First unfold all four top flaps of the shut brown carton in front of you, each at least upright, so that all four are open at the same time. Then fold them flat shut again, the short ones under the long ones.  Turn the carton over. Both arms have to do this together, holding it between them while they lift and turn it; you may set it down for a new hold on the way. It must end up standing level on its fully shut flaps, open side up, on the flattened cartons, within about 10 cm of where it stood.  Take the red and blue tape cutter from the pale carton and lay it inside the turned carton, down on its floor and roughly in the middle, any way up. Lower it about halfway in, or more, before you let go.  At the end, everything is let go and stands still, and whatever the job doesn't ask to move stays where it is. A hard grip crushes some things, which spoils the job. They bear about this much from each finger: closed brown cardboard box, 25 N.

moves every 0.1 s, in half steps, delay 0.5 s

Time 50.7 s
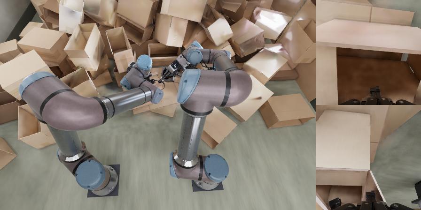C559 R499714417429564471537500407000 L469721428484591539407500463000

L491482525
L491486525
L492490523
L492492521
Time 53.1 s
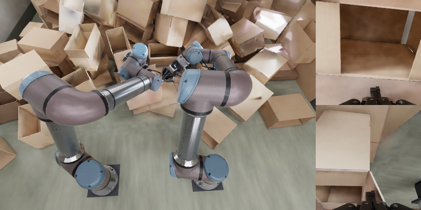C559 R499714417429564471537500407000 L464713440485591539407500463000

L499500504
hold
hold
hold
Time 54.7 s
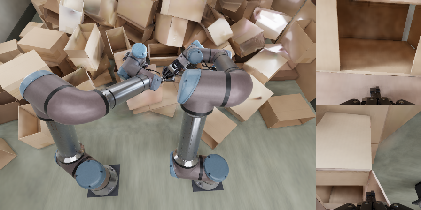C559 R500714417430565472537500407000 L464714441486590540406500466000

R532466524504504491500 L502496490502518498500
R534466525504504491500 L504496491502518498500
R532466524503504493500 L504496491502518498500
R534466527504504491500 L504496491502520498500
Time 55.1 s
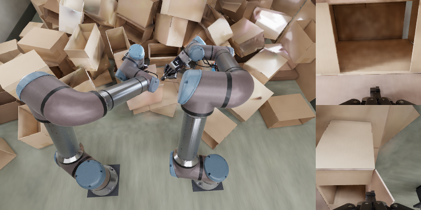C559 R504710420433569474535499407000 L464713440491590542403501476000

R532466526504504491500 L504496489502522498500
R532466526504504491500 L504496489502524498500
R532466526504504489500 L504496489504524499500
R532466526504504489500 L505496487504524499500
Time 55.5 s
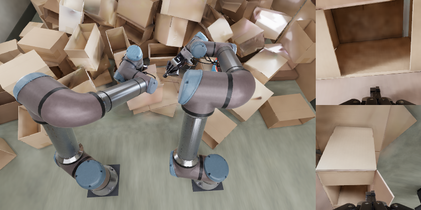C559 R507707423435572476534500406000 L465713439495590544401502484000

R528472522504504491500 L502496488502520500500
R528472522504504489500 L505498487502524498500
R528472522505506487500 L507498485502528498500
R530470524505506485500 L508498481504534499500
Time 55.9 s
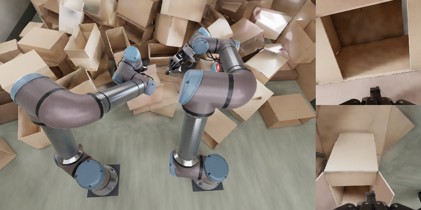C559 R511703426437575478533500406000 L465713438499589545400503493000

R525472521505506487500 L507498483504530499500
R519478516504504491500 L512500478504538499500
R512484510503502494500 L515504472505546497500
R507490507 L520508469507554497500
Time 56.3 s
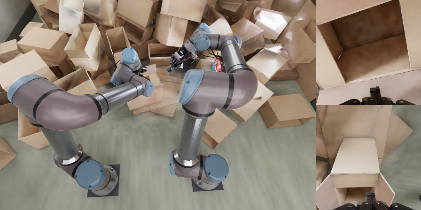C559 R514700428440577480532500405000 L466713437503589546400503501000

R505494505 L522510468507560497500
R504496503 L524514470507562497500
R502496502 L526516470507564497500
L525518474507564495500
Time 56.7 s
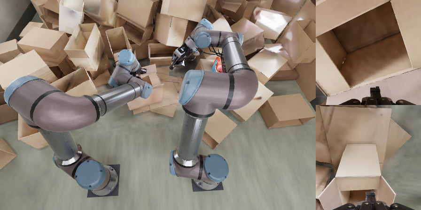C559 R517697431444581482529499404000 L467713435510588546401503514000

L527524477507566495500
L524526480507566495500
L523526484509566498500
L523526488509566498500
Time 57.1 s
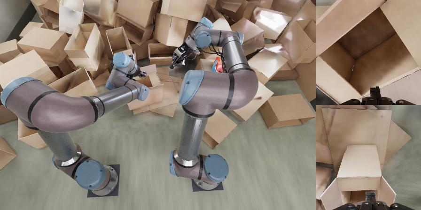C559 R518696432445582483529500404000 L470714431523587544408504539000

L522524492509566498500
L520522493507566495500
L519522495507566495500
L517522497507566495500
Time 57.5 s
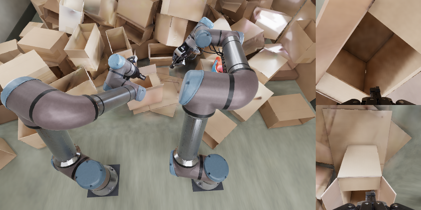C559 R518696432445582483529500404000 L473717429536585538422504563000

L515522497507566497500
L516526501505550497500
L518532501504534499500
L520538504502518498500
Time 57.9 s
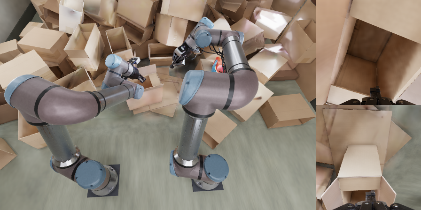C559 R518696432445582483529500404000 L476719428546584530443502582000

L520540504500508500500
L521540506
L523540506
L523538506
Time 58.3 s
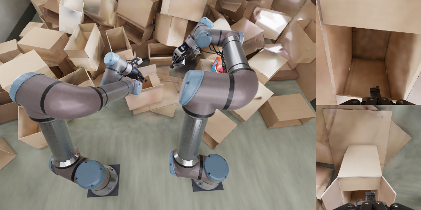C559 R518696432445582483529500404000 L477722427553582520464501593000

L525532507
L527524507
L523512506
L518502503
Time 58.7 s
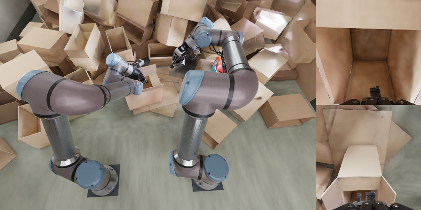C559 R518696432445582483529500404000 L480727428555582517471500596000

L514486503
L510474502
L512464502
L514456503
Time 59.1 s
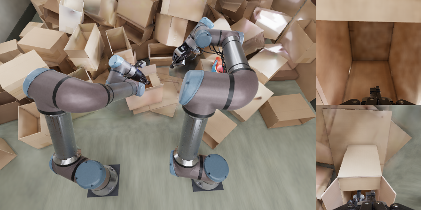C559 R518696432445582483529500404000 L483731429555582516471500596000

L514458503
L518458503
L519458506
L521462506
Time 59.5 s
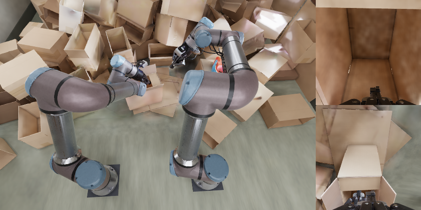C559 R518696432445582483529500404000 L484730429555582516471501596000

L525464507
L529468508
L531472508
L531476508
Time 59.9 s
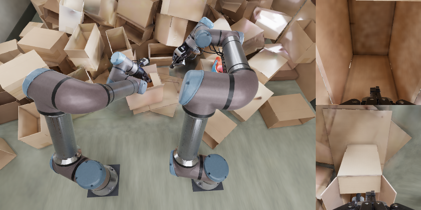C559 R518696432445582483529500404000 L486725430555582516471501596000

L529476508
L527478507
L525480507
L522482504
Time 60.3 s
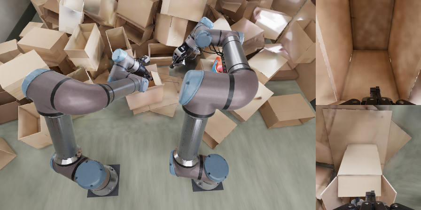C559 R518696432445582483529500404000 L489722431555582516471501596000

L522484504
L520488504
L518490503
L518492503
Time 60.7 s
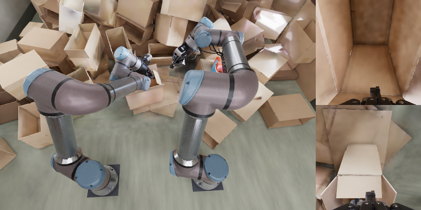C559 R518696432445582483529500404000 L492719432555582516471501596000

L516494503
L514496503
L514496503
L512498502
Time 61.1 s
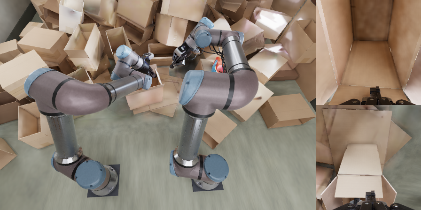C559 R518696432445582483529500404000 L495717433555582516471500596000

L512498502
L510500502
L510500502
L510500502
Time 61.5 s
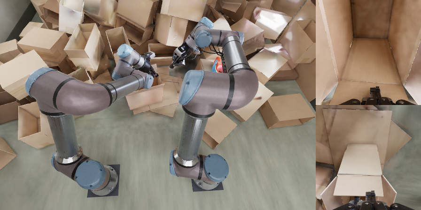C559 R518696432445582483529500404000 L497716433555582517471500596000

L510500502
L508500501
L506500501
L506500501
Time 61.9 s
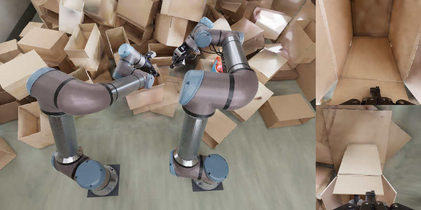C559 R518696432445582483529500404000 L498716434555582517471500596000

L508502500
L508502500
L508502501
L508502501
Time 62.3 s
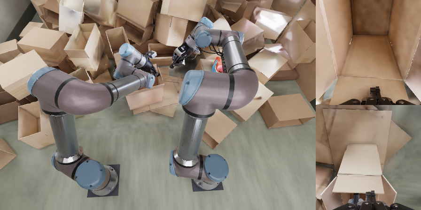C559 R518696432445582483529500404000 L499715434555582517471500596000

L506500501
hold
hold
hold
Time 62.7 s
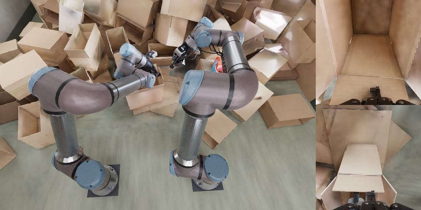C559 R518696432445582483529500404000 L500716434555582516471500596000

hold
hold
L493492497
L485482493499500504500
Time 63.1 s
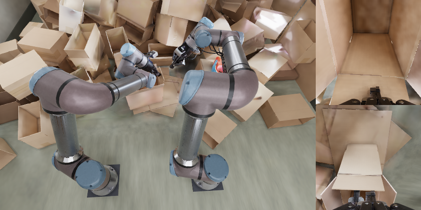C559 R518696432445582483529500404000 L501716434555582516471500596000

L479472490
L474462489499500508500
L476466489499500506500
L474466487499500506500
L472466485
L471466482499500506500
L467466480
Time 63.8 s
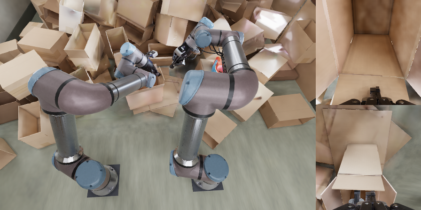C559 R518696432445582483529500404000 L500714433554583516471501596000

L466466477
L466466475499500506500
L466466475
L473472481
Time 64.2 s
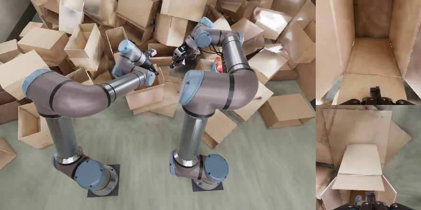C559 R518696432445582483529500404000 L497711432552584515471501596000

L473476479499500504500
L474476477
L471476472499500504500
L469476470
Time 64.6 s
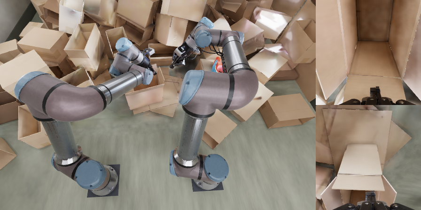C559 R518696432445582483529500404000 L493707429550585515471501596000

L467476469499500506500
L467476467
L465476467
L469478470499500504500
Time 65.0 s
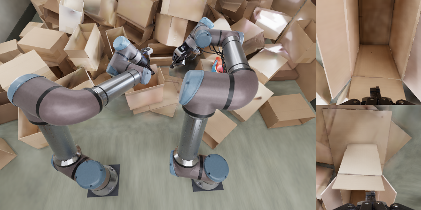C559 R518696432445582483529500404000 L490704427549586514471501596000

R494500499 L469480468499500504500
R486500497 L469482468499500506500
R480500496 L470482466
R476500496 L470482464
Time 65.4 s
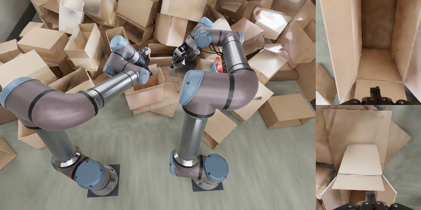C559 R518696432445582483529500404000 L487701423547587514471501596000

R472498495 L471482462499500506500
R472498495 L469482462
R471496494 L469484460
R472496495 L472484464499500504500
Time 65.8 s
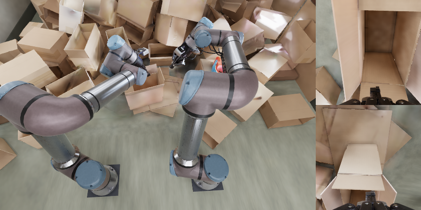C559 R517696432445582483529500404000 L484699420546588513471501596000

R469498494 L473486462
R465500493 L473488462499500504500
R461500493 L473488460499500506500
R457502492 L473488458
